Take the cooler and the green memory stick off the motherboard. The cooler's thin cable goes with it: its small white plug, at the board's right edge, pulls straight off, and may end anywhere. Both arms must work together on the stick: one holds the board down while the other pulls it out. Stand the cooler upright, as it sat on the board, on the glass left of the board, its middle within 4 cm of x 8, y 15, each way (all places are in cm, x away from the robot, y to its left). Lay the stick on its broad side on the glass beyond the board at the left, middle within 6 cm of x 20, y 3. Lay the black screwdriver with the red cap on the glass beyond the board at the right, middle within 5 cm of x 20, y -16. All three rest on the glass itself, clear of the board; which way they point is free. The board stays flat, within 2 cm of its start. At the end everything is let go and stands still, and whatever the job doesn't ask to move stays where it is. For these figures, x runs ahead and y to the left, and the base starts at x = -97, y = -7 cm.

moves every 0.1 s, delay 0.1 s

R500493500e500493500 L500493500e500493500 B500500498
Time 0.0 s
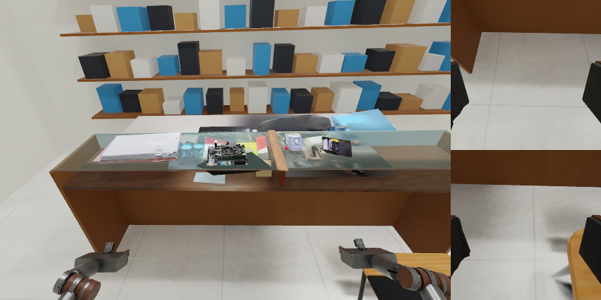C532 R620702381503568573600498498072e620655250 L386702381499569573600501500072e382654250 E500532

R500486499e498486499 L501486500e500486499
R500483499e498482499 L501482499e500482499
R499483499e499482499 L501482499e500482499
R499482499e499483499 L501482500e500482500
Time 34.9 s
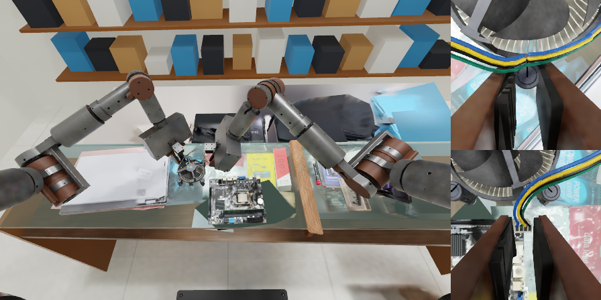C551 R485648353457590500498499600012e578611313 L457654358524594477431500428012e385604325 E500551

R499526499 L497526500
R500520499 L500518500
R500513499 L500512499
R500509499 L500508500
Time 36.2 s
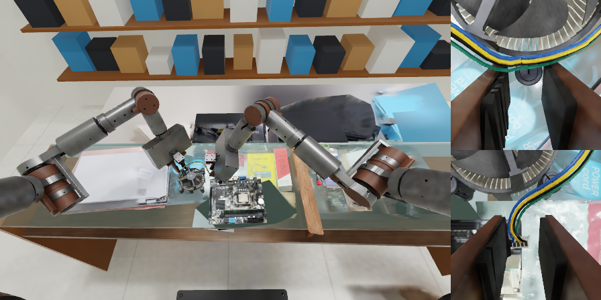C551 R485661353457590500499500600020e578615310 L456666359525594476431500428022e384608322 E500551

hold
hold
hold
hold
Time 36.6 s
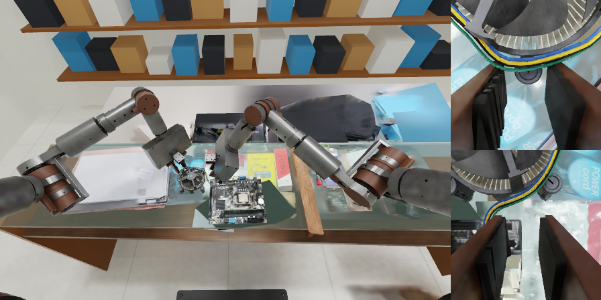C551 R485661353457590500499500600019e578615310 L456666359525594476431500428023e384608322 E500551

R502497500 L499492502
R504495500 L497485504
R508491500 L497472504
R511488500 L498462503
R515488497500500502500 L515465490500494500500
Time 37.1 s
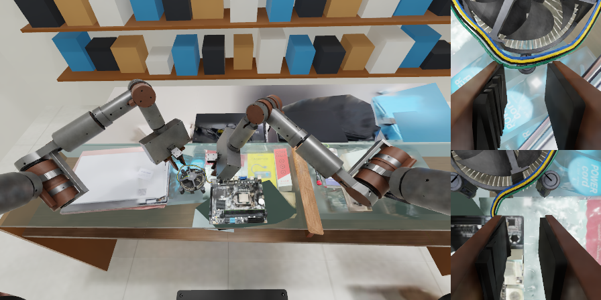C551 R487659352458591500498499600019e580616310 L455658359524594476431499428023e384606323 E500551

R519488493500500504500 L532472477500487500500
R525492488500500506500 L542485469500484499500
R528496484499500508500 L546496465500482500500
R531498482499500508500 L548500463500482500500
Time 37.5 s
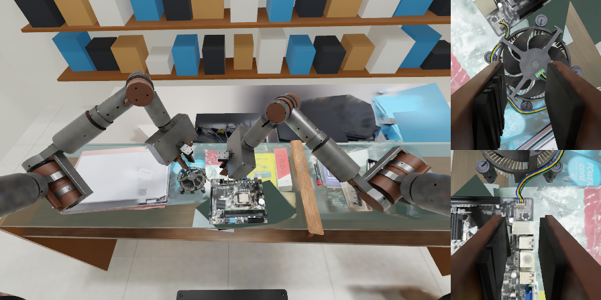C551 R496654349451587500498499600019e590621308 L468647350528594482448499414023e389608322 E500551

R532497482500500508500 L548499463500482499500
R531498482500500508500 L547499463500482500500
R530497481500500509500 L547499462500482500500e542520478
R525505483499500507500 L548499462500482499500e544519475
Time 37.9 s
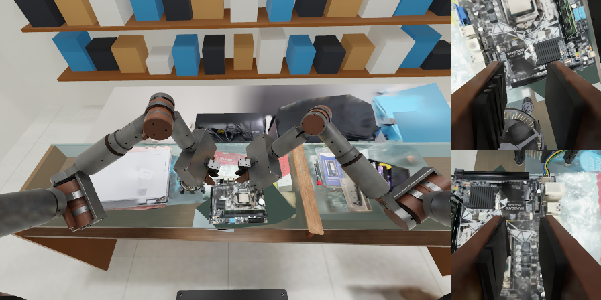C551 R509652341440580499497500600019e607630300 L489647335532594492476500403023e403616316 E500551

R519512485499500505500 L548499462500482499500
R509515490500501503500 L536511470500487500500
R501517494 L525524480500492500500
R499512496 L512523489499496500500
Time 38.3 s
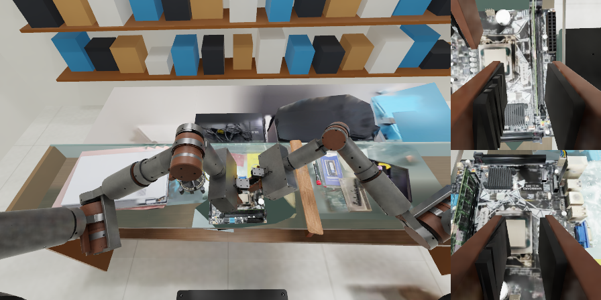C551 R515656335434575499498500600019e617635292 L507651321534594500500500400023e418623306 E500551

R499507498 L501518497
R499504499 L500510499
L500503500e502503495
Le503502496
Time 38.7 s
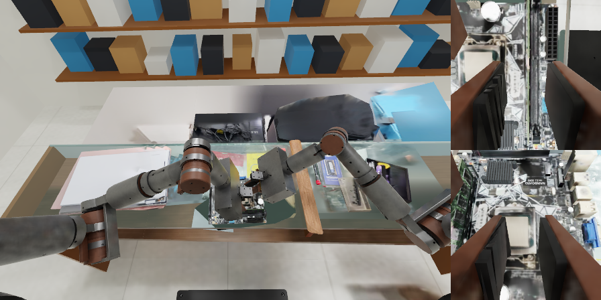C551 R514659335434575499498499600019e617636290 L508657320534594500502500400023e418626303 E500551

hold
hold
hold
R497505498500499501481 L499503499
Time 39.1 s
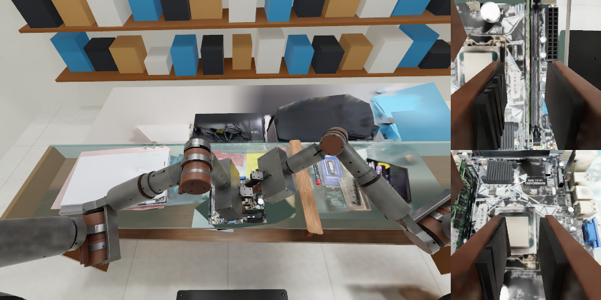C551 R514659335434575499498499600019e617636290 L509657320534594500502500400023e418626302 E500551

R495510497500499501481 L499507499
R495514496 L498510499
R495514496 L498512499
R497511497 L499510499501500500500
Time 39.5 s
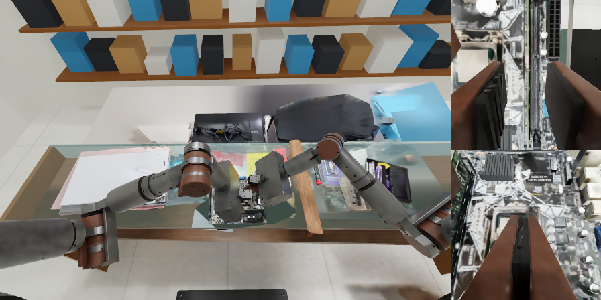C551 R512663334433574499497499600000e616637288 L508660319534594500502499400023e417628301 E500551

R501508498 L499508500e502506490
R503506499 L499508500e503506490
R503505499 L500507499
R502503499 L500503500
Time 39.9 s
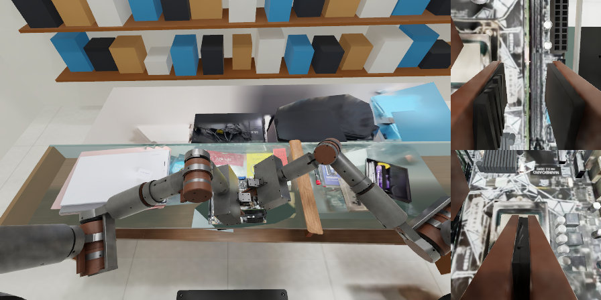C551 R512666333432574498497499600000e616638286 L508664319534594501502501400023e417630298 E500551

hold
hold
hold
L500500500500500500477
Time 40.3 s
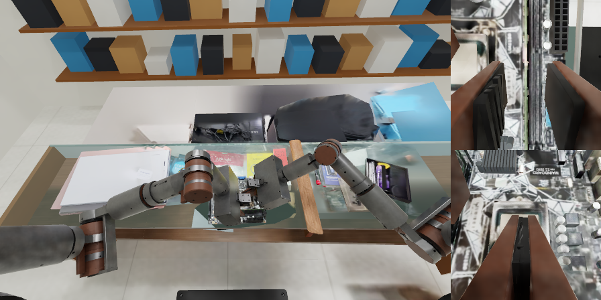C551 R512666333432573499497499600000e616638286 L508665319534594501502500400023e417630297 E500551

L500500500500500500477
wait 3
L500497499
L500494499
L501493500
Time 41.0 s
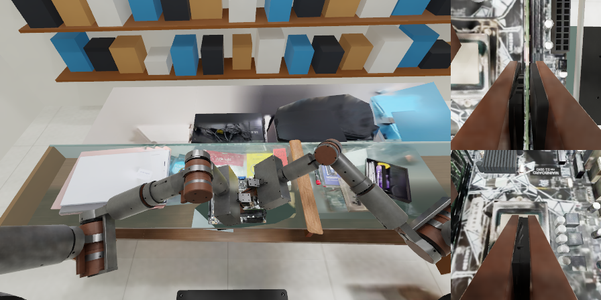C551 R512666333432573499497499600000e616638286 L508665319534594501502501400004e417630298 E500551

L501492500
L501491500
L501492500
L501491500
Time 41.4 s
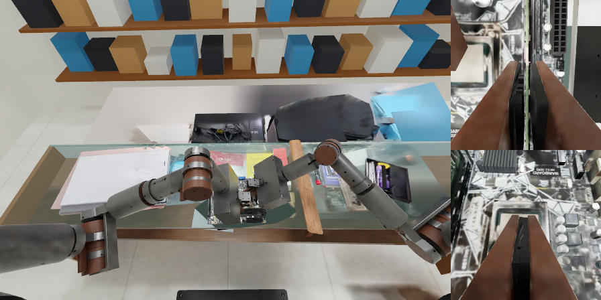C551 R511666333432573498497499600000e616639286 L507662319533594501502501400004e418629298 E500551

L501490499
L501488500
L501487500
L501492500
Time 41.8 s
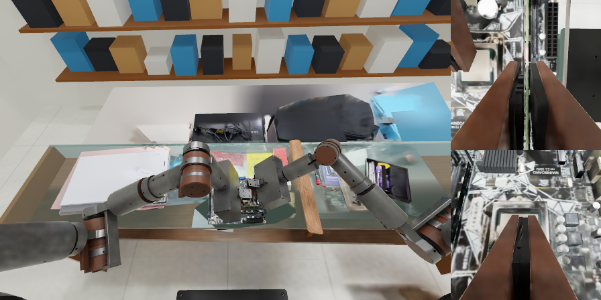C551 R512666333432573498497499600000e616639286 L508657319534594501502500400004e419628299 E500551

L500497500
hold
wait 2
R503493500500500500526 L497495500
R505486500500500500526 L492491500
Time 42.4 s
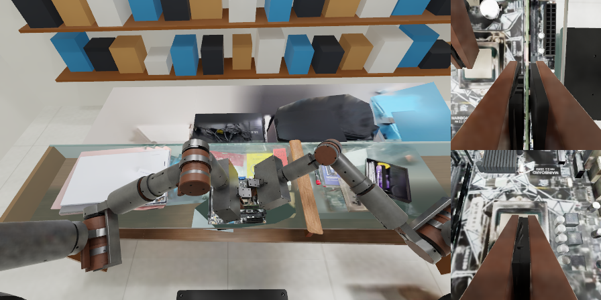C551 R512666333432573498497499600007e617638286 L507656319533594501502500400004e419627300 E500551

R515479501500500500511 L489489501
R524474501 L488487501
R539476503499504499500 L486488511502500500496
R550478506498507497500 L485489522504501500496
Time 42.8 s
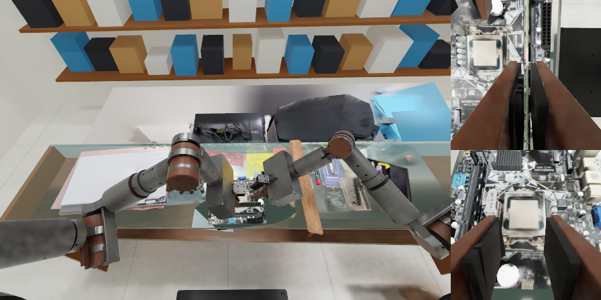C551 R521658333433574498498501600026e623636288 L503651320534594501502501400004e418627302 E500552

R548486511495515494500 L488494538508501501496
R542491516492523492500 L492499551511501500496
R535495516491525491500 L491500555511501500496
R528496516491526491500 L490500556511501500496
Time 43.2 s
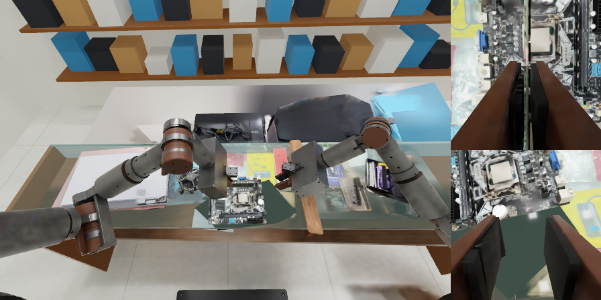C551 R540653337441581507525510596026e633633289 L499648337534593512500513401004e412623308 E500552

R527497516491526491500 L491500557511501500496
R526496516491525491500 L490501556511500501496
R525496516491525491500 L491503554510500501496
R525496517491525491500 L491505552510501500496
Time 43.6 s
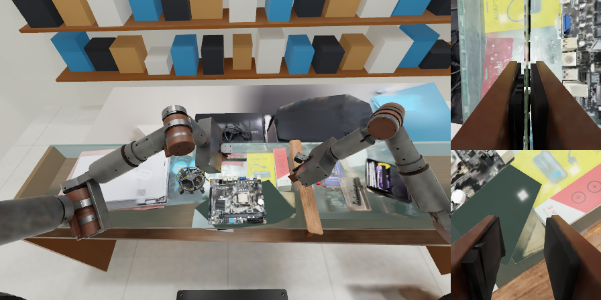C551 R553652344459590514563516576026e631631293 L495649361535590527498530405004e406618314 E500552

R525496516491525492500e493488519 L494515538507501500496e495502498
R526495516491525492500e493487519 L496525524504500500496e499508493
R527496516491525491500 L497529513
R526496516491525491500 L498529506
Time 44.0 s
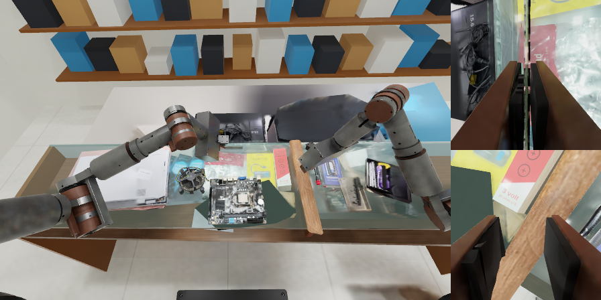C551 R565651351478597514589514544026e627627301 L493656377535586536498539408004e404618314 E500552

R525496516491525491500 L499521502
R525497516490525491500 L499514500
R521506514492522493500 L499510501
R518515511493519494500e502492508 L499509500
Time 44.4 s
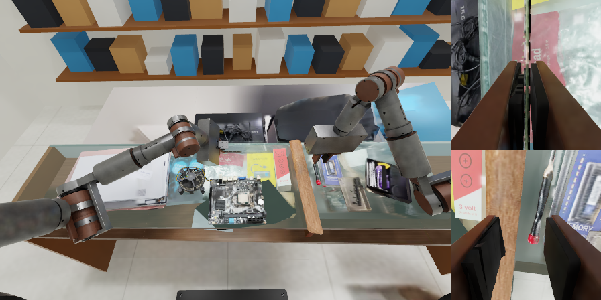C551 R576651357495600505600504505026e623623308 L492664378535586536498539408004e403621312 E500551

R511518505496510496500e507495503 L499505500
R504515502
R501509500
R501502499
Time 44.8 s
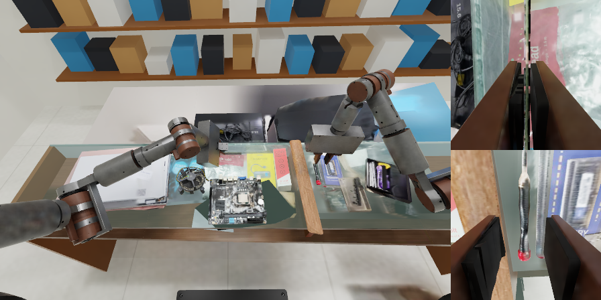C551 R580657360500600501600500492026e623622309 L492666378535586536498539408004e403621312 E500551

hold
hold
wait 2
R500507500 L500499500500500500531
R500514500 L501499500500500500531
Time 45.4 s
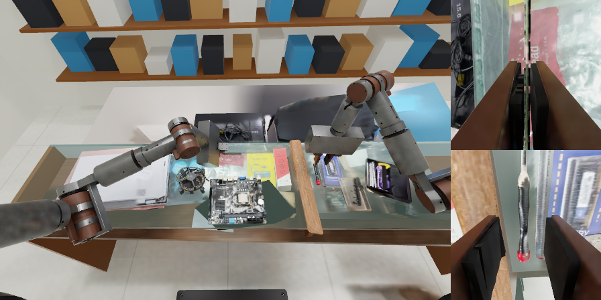C551 R580658360500600501600500492026e623622308 L492666378535587536498539408012e403621312 E500551

R500520499499501500500 L500500500500500500515
R500523499
R500517499
R500510499
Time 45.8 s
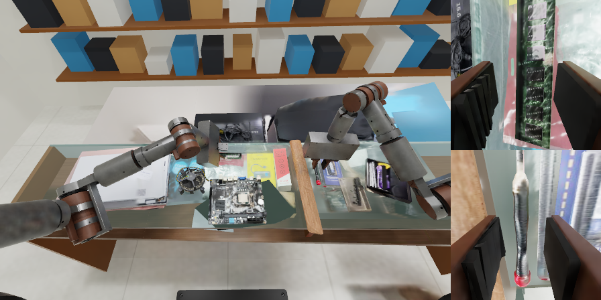C551 R580666360500600500600500491026e624624305 L492666378535587536498539408035e403621312 E500551

R500507500 L500492500
R500507500 L500485500
R500504499 L493477497497498500500
L486470494495495500500
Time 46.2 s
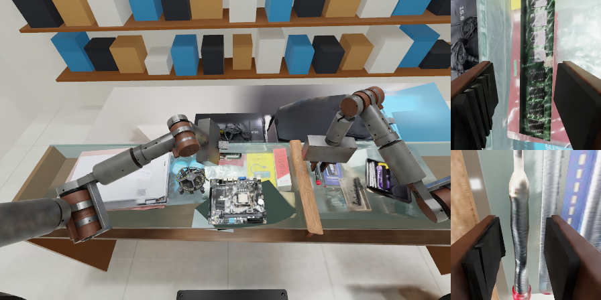C551 R580669360500600500600500491026e624625304 L492662377535587535498538407035e403620313 E500551

L475464492492492499500
L466462488489490499500
L469465490491491499500e494494505
L473470491492492500500e497495504
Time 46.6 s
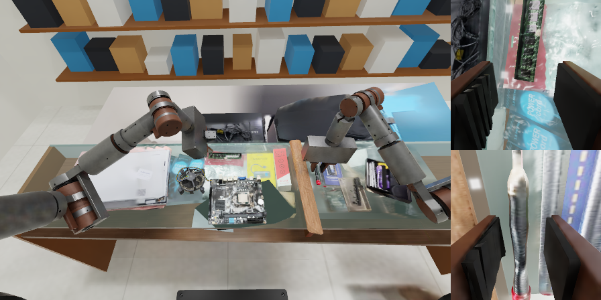C551 R580669360500600500600500491026e624626304 L480648373531591527510525404035e400617316 E500552

L481478493494494499500
L488485497497496499500
L494493498
L499498500
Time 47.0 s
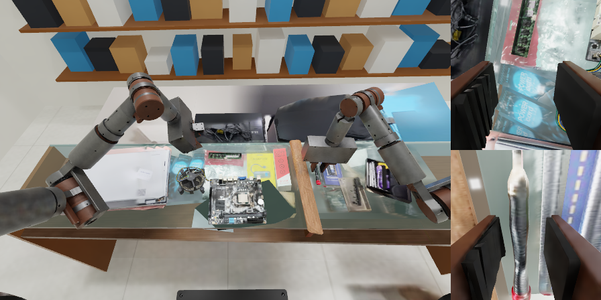C551 R580669360500600500600500491026e624626304 L473639370530593522518517403035e399615317 E500552

hold
hold
R500500500500500500474
R500500500500500500474
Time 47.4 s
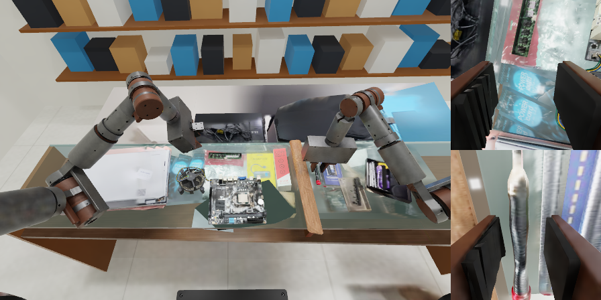C551 R580669360500600500600500491019e624626304 L473639370530593522518517403035e399615317 E500552

R500500500500500500488
R500500501500500500488
R500499500500500500488
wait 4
R500493500
R500487500
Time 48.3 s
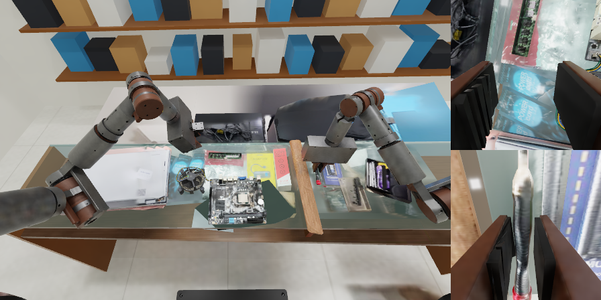C551 R580669360500600499600500491013e624625304 L473639370530593522518517403035e399615317 E500552

R498477501
R497467502501499500490
R476476510501491500490
R457487516501484500490
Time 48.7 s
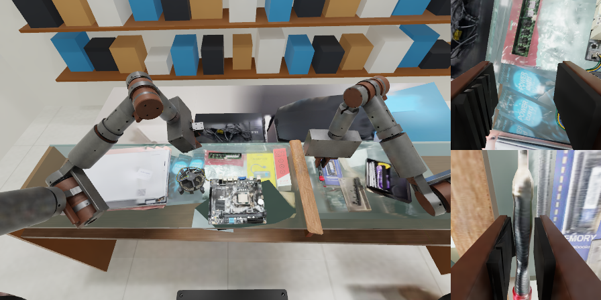C551 R578660360501600500600499494013e621622308 L473639370530593522518517403035e399615317 E500552

R449491518501482500490
R448496518500482500490
R447497517500481501490
R448497517500481500490
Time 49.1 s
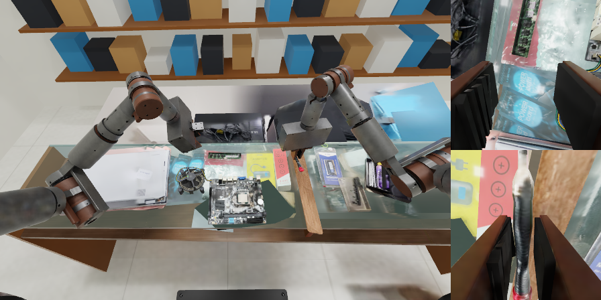C551 R557658367500600500598500521013e607615316 L473639370530593522518517403035e399615317 E500552

R460505514501486500490
R470514510501490500490
R485519504500495500490
R496521499
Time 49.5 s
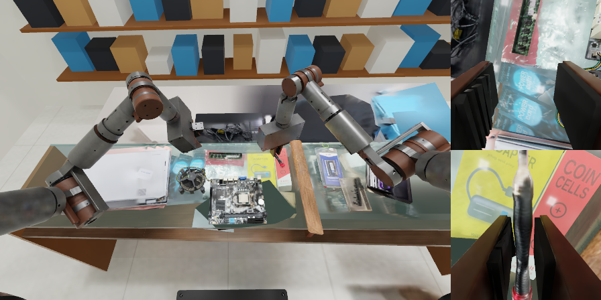C551 R542662373501600501592499540013e595609320 L473639370530593522518517403035e399615317 E500552

R500515499
R500509499
R500508500
R500507500
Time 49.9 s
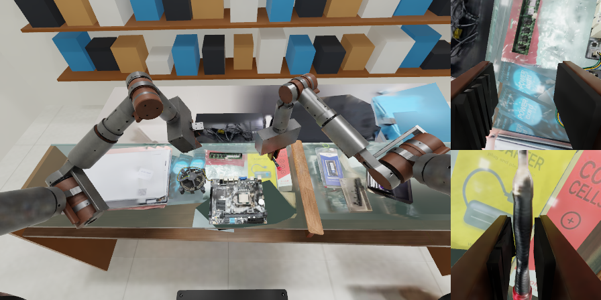C551 R541667373500600501592500540013e594611319 L473639370530593522518517403035e399615317 E500552

R501503500
hold
hold
hold
R500500500500500500516
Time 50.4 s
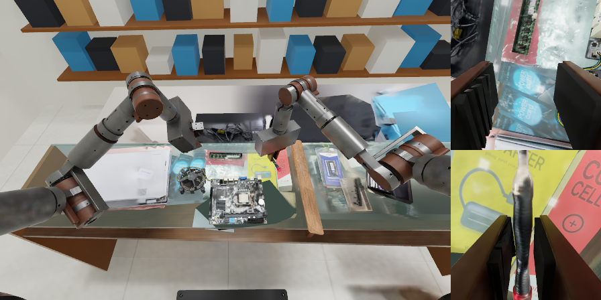C551 R541669373500600501592500540013e594611318 L473639370530593522518517403035e399615317 E500552

R500500500500500500516
R500500500500500500506
hold
hold
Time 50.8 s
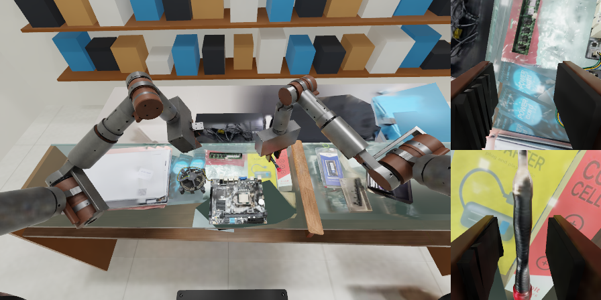C551 R541669373500600501592500540028e594611319 L473639370530593522518517403035e399615317 E500552

hold
R500492500
R500485500
R501476499
R501466500
R517465490506500503500
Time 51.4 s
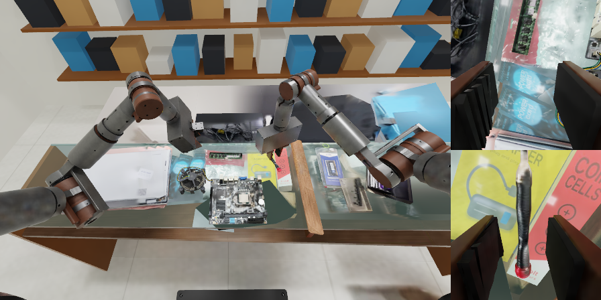C551 R541662372501600500591499541028e595610319 L473639370530593522518517403035e399615317 E500552

R531466480511500505500
R534474478511500504500
R531479480510500504500
R522485485507499503500
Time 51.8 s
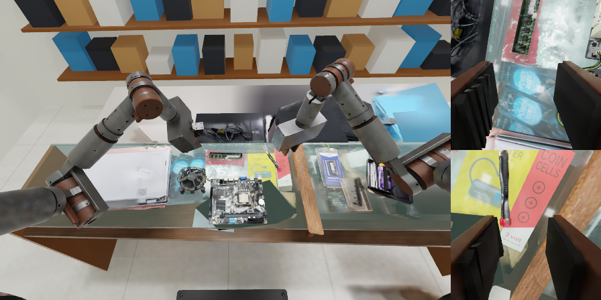C551 R552648365494599514591499541028e609615316 L473639370530593522518517403035e399615317 E500552

R516491490505500501500
R508496496
R502499500
hold
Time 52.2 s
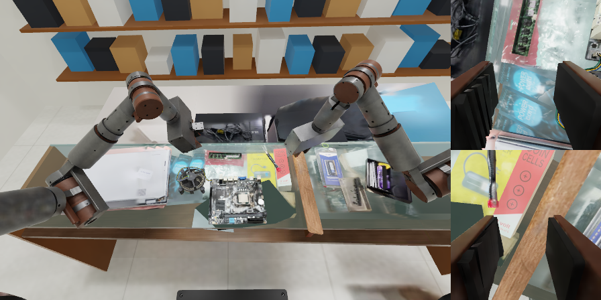C551 R558644361492598521591498541028e617617314 L473639370530593522518517403035e399615317 E500552

hold
hold
hold
hold
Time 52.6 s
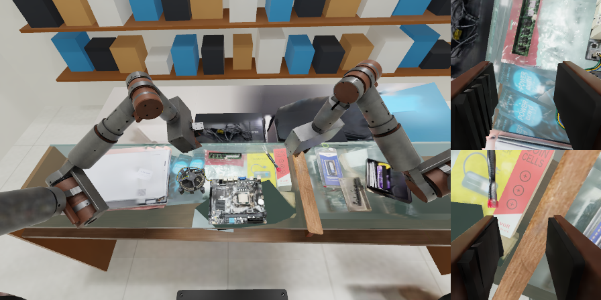C551 R558644361492598520591498541028e617617314 L473639370530593522518517403035e399615317 E500552

hold
hold
hold
hold
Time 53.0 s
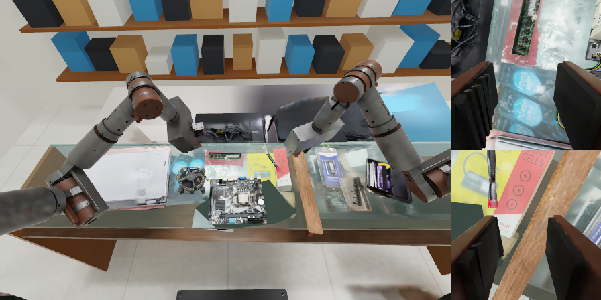C551 R558644361492598520591498541028e617617314 L473639370530593522518517403035e399615317 E500552

hold
hold
hold
hold
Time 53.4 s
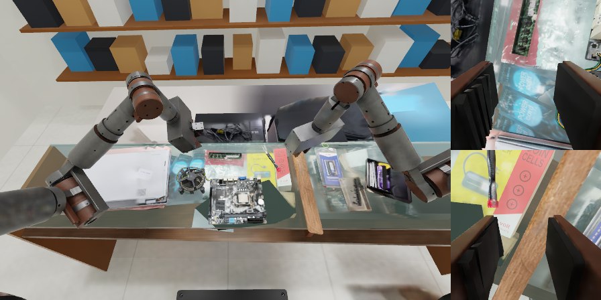C551 R558644361492598520591498541028e617617314 L473639370530593522518517403035e399615317 E500552

done
